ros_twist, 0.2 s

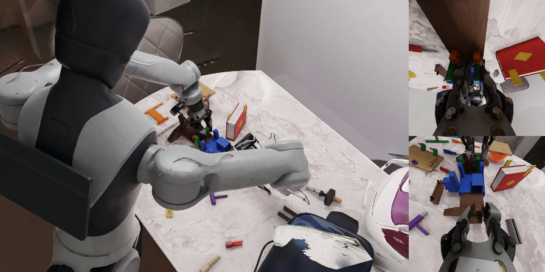R 470 -191 75, 33 86 -39, 94 -29 18, 29. L 516 -28 72, 5 -35 -94, 96 -25 15, 13. Camera -613 -669 1398, 60 35 -72, 50 -87 0

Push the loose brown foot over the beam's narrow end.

right_twist: {linear: {x: 0.006, y: 0.020, z: 0.002}, angular: {x: 0.00, y: 0.00, z: 0.00}}
right_gripper: {position: 0.000}
left_twist: {linear: {x: 0.000, y: 0.000, z: 0.000}, angular: {x: 0.00, y: 0.00, z: 0.00}}
left_gripper: {position: 0.000}
